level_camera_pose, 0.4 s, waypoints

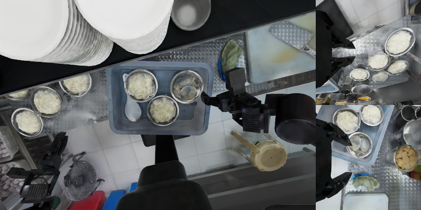R 250 616 -75, -7 98 18, 94 1 33, 99. L -487 654 -322, -7 86 51, 17 -49 85, 30. Camera 805, 0 97 -23, 100 0 0
R563654231493598518594501533099 L378663169493586551517451585030

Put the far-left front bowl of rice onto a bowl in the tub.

R563654231493598518594501533098 L341670160471586543477451584030
